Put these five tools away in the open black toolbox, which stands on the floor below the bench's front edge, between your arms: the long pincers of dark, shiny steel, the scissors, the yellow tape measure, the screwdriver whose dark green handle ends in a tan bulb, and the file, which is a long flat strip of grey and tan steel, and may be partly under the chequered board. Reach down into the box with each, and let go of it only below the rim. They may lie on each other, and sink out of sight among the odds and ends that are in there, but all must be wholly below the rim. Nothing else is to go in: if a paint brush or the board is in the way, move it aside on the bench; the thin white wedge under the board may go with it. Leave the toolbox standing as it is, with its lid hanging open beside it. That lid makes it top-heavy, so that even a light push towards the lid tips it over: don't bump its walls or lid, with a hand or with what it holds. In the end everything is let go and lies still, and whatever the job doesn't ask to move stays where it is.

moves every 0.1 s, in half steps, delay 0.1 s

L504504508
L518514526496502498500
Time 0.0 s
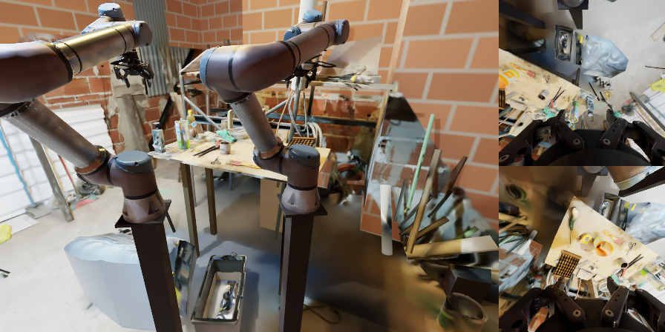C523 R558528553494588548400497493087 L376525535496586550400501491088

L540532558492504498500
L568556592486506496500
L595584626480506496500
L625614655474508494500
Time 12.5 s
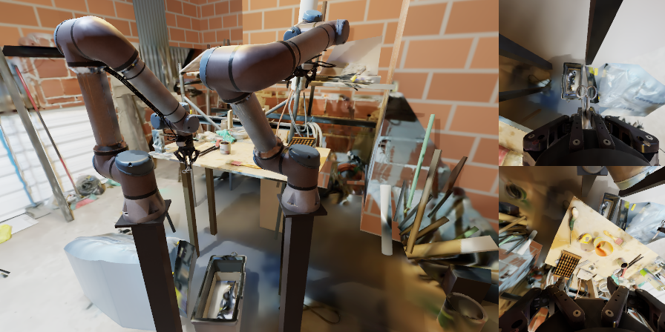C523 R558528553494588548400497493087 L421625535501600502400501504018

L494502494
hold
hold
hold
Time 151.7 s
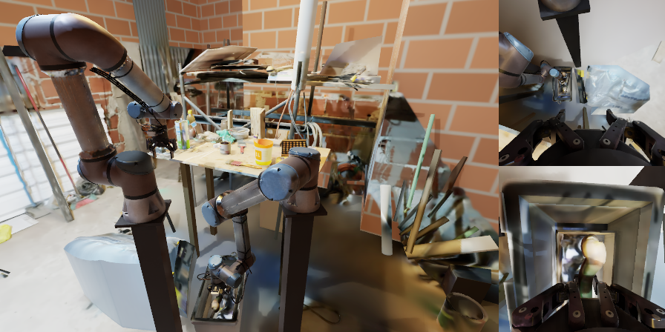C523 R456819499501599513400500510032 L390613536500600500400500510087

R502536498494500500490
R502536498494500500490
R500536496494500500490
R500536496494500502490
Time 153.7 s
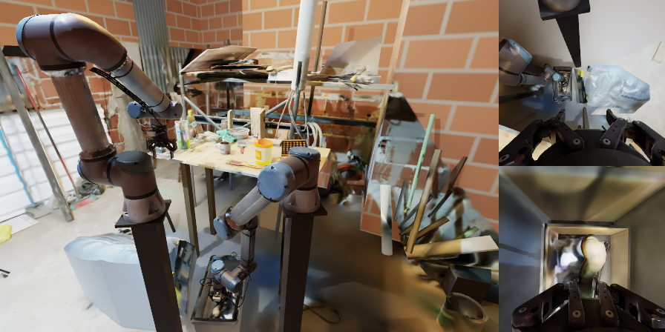C523 R456837500500600502400500510032 L390613536500600500400500510087

R502522498494500500490
R502516496
R502514496
R500512496
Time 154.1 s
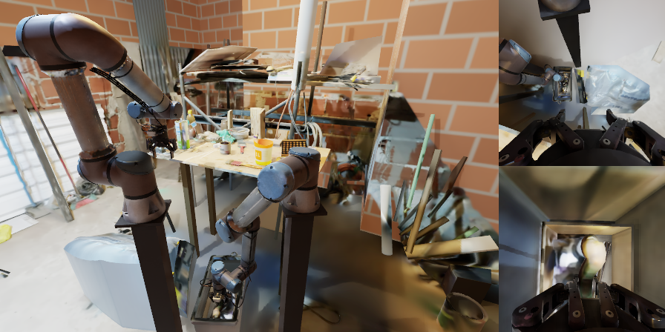C523 R456839500501600501400501510032 L390613536500600500400500510087

R500512496
R500510496
R500510496
R500510496
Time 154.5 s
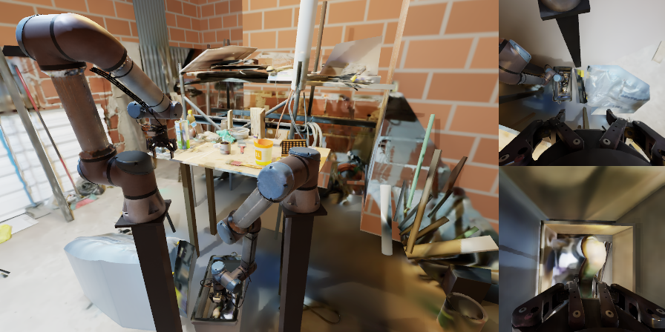C523 R456840500501600500400501510032 L390613536500600500400500510087

R500510496
R500510496
R502510496
R502510496
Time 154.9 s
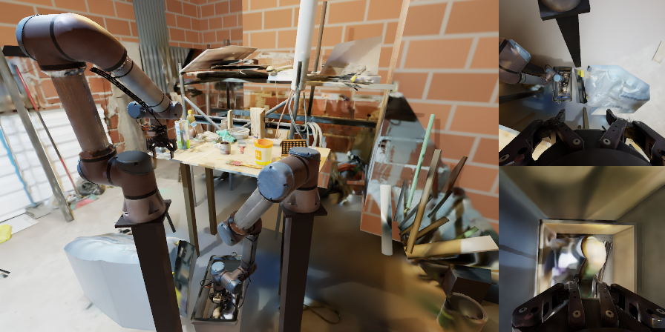C523 R456841500501600500400501510032 L390613536500600500400500510087

R502510496
R500510496
R500510496
R500510496
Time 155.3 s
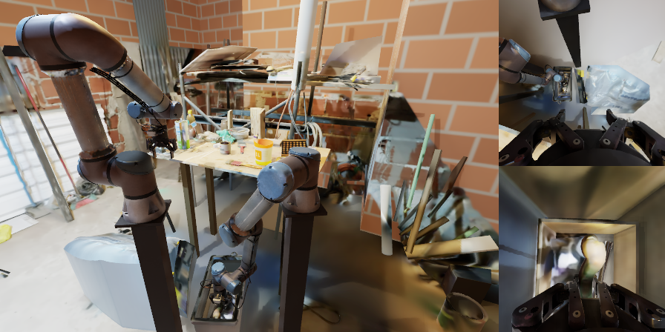C523 R456843500501600500400501510032 L390613536500600500400500510087

R500510496
R500510494
R500510494
R500510494
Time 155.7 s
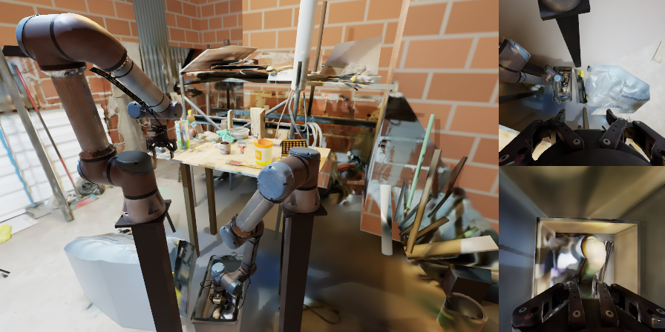C523 R456843500501600500400501510032 L390613536500600500400500510087

R500508494500500502520
R500506496500500502520
R500504496500500502520
R500502496500500500520
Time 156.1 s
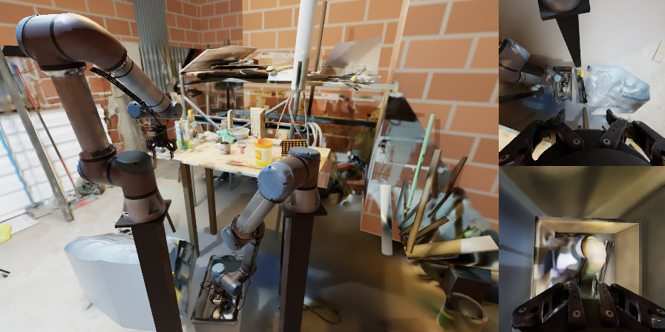C523 R456844500500600500400500510035 L390613536500600500400500510087

R500502496500500500517
R502502496
R502502496
R502502496
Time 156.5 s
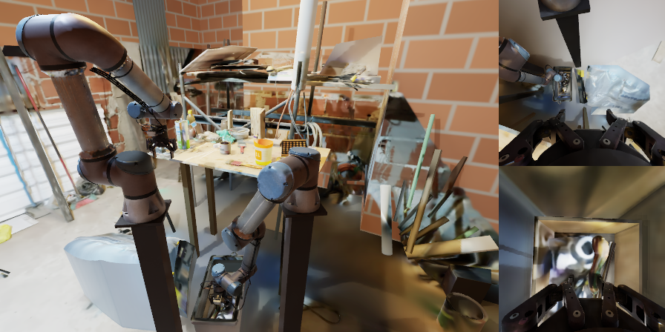C523 R456844500500600500400500510052 L390613536500600500400500510087

hold
hold
hold
hold
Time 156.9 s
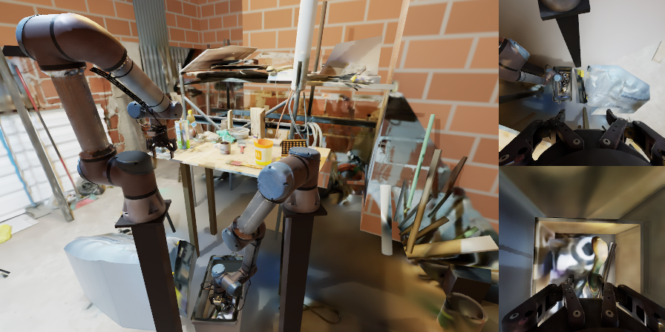C523 R456845500500600500400500510052 L390613536500600500400500510087

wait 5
R500452502
R500404502
R498358504
R496326504
R500356502
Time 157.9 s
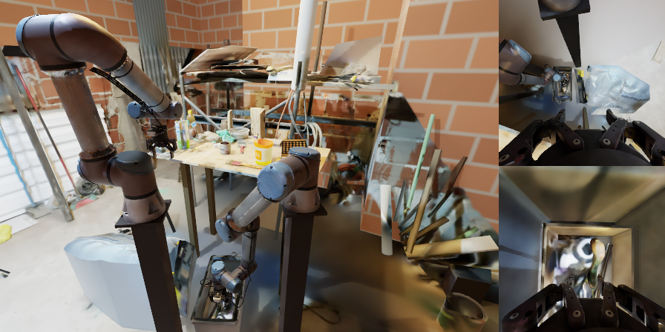C523 R456834500500600500400500510052 L390613536500600500400500510087

R500348502
R500342502
R502328502500500500536
R506314502500500500536
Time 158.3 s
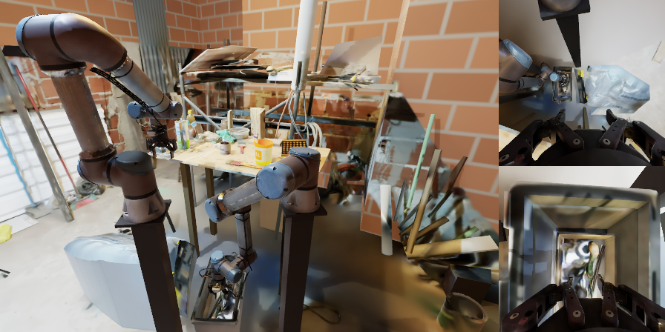C523 R456815500500600500400500510052 L390613536500600500400500510087

R506354502500500500536
R508350502500500500536
R510346502500500502523
R514332502500500502509
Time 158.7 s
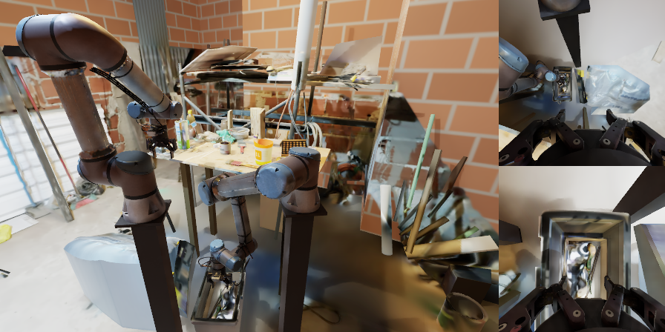C523 R458794500501600500400501510087 L390613536500600500400500510087

R516318502
R512356500
R514352500
R516348498500504500500
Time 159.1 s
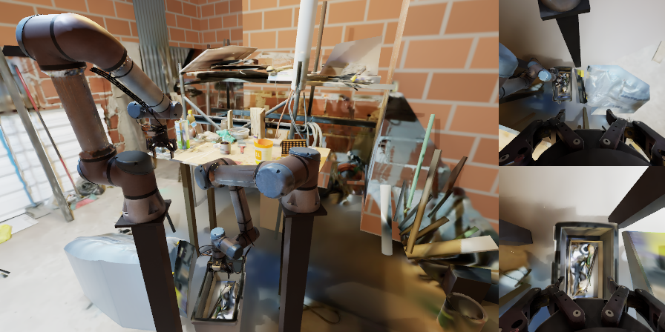C523 R459775500500600500400500510087 L390613536500600500400500510087

R520332498500514500500
R524318498500522500500
R520358498500522500500
R522354498500526500500
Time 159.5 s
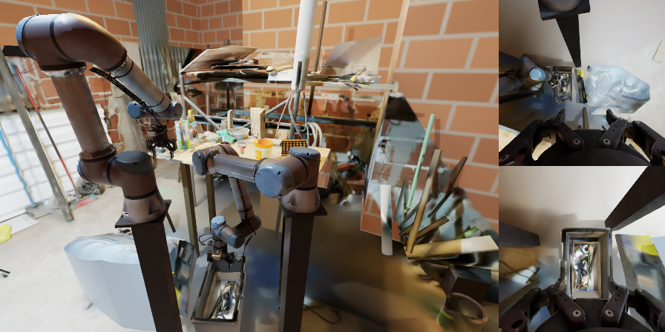C523 R462755499500600500401500516087 L390613536500600500400500510087

R526350496500530500500
R528334494500534500500
R532320494500538500500
R526358496500530500500
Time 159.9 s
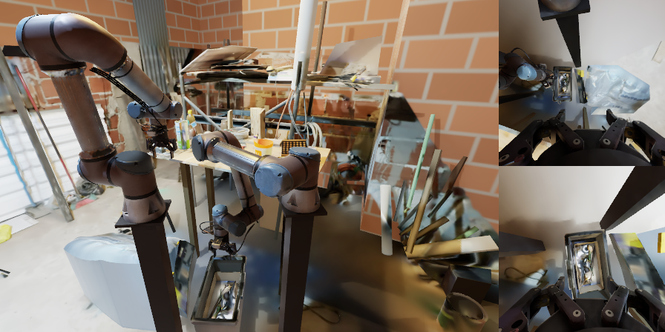C523 R465737499500600500404500529087 L390613536500600500400500510087

R526356496500530500500
R528350494500532500500
R532336496502536500500
R536322496502538500500
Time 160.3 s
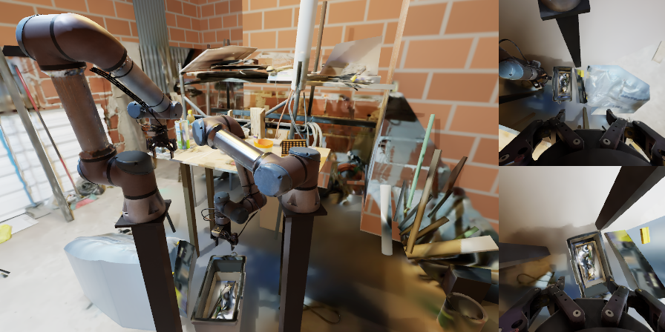C523 R468719498500600500409500542087 L390613536500600500400500510087

R530360496500530500500
R534358500500530500500
R538354502500530500500
R544338506500532500500
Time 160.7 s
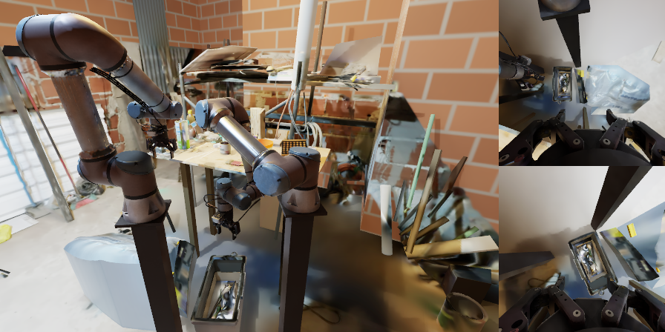C523 R472701498500600500415500553087 L390613536500600500400500510087

R550326510500532500500
R540364508500526500500
R542360510500526500500
R546356510500526500500
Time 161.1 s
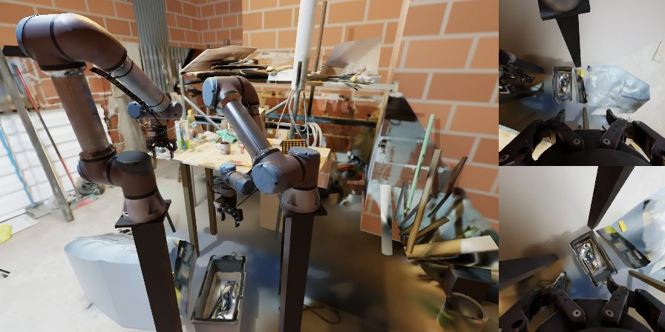C523 R477682499500600500422500563087 L390613536500600500400500510087

R550342512500528500500
R556328514500530500500
R544366510500524500500
R550364512500526500500
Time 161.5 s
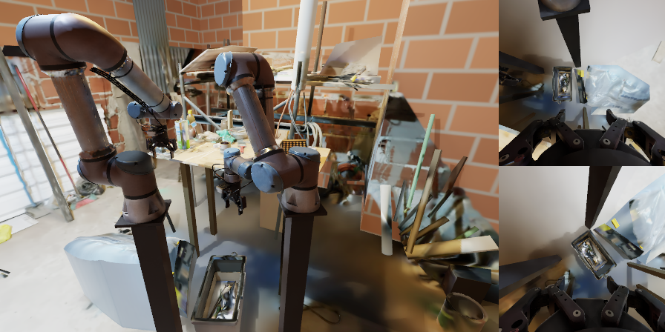C523 R482665501500600500429500571087 L390613536500600500400500510087

R554362514500526500500
R568350522500536500500
R580342528500542500500
R566378522500536500500
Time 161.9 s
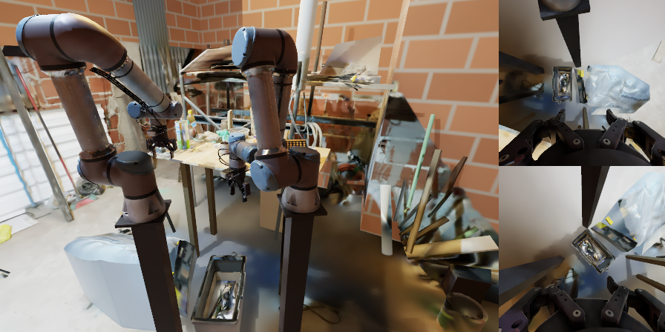C523 R490646504500600500440500580087 L390613536500600500400500510087

R576380526500542500500
R584380530500546500500
R596372538500554500500
R608362547502560500500
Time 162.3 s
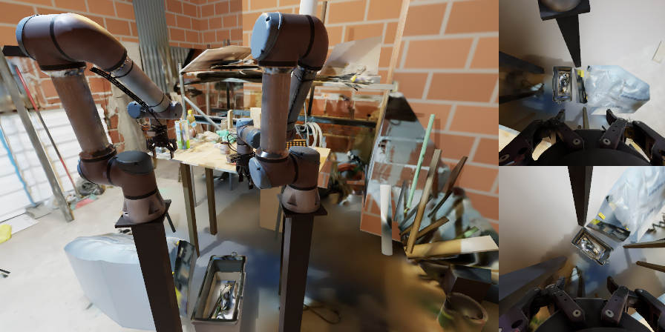C523 R499633507500600499453501588087 L390613536500600500400500510087

R586392536502548500500
R590390538502548500500
R594386538500550500500
R604376544500556500500
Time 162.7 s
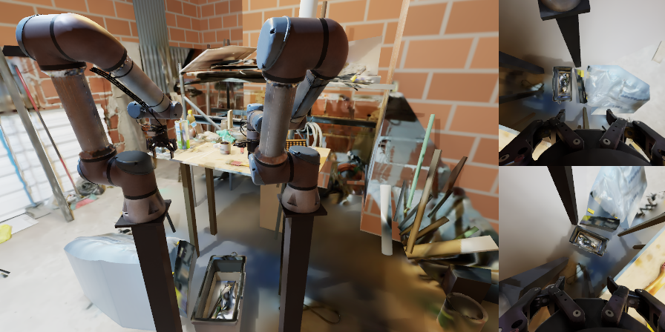C523 R511618513500600500476500597087 L390613536500600500400500510087

R612364549500560500500
R588394536500548500500
R590390536500548500500
R594386538500550500500
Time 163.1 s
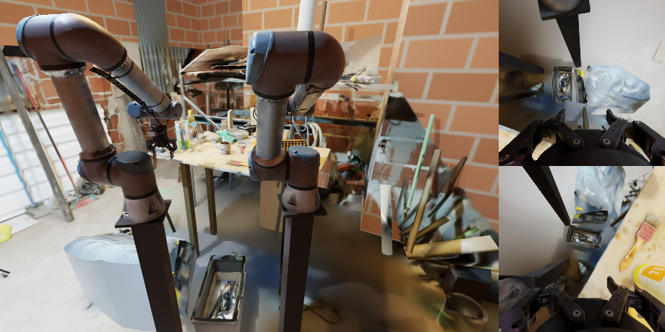C523 R522605517500600500496500600087 L390613536500600500400500510087

R574410530500540500500
R554434522500530500500
R532460512500518500500
R516480506500508500500
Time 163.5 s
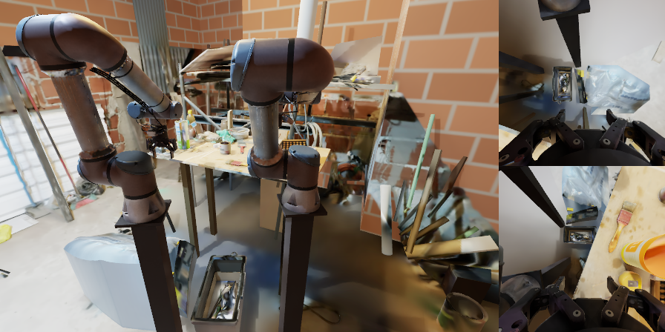C523 R530595521500600500511500599087 L390613536500600500400500510087

R508490504
R504494502
R502498502
hold
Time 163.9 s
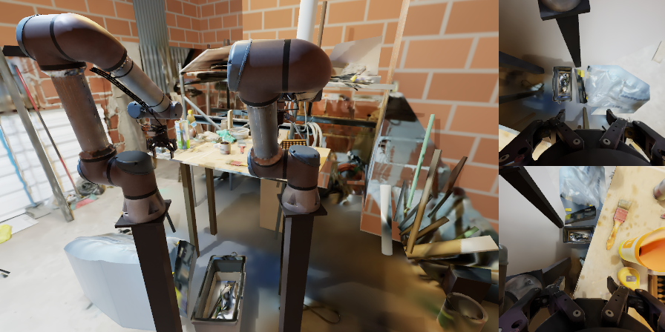C523 R531594521500600500513500599087 L390613536500600500400500510087

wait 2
R502502510
R512508536
R526520574500502500500
R541536618
